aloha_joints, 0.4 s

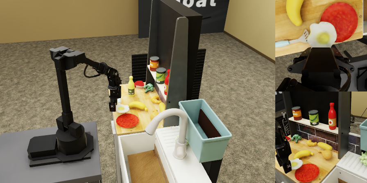R joints 46 3 35 2 54 58, 174 180 50, -3 -1 -100, -21 -98 2, 48. Camera 126 -692 661, 15 84 -53, 98 -18 -1
[0.802, 0.056, 0.617, 0.027, 0.949, 1.018, 0.87]

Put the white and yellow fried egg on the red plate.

[0.616, 0.037, 0.713, 0.012, 0.863, 0.849, 0.78]
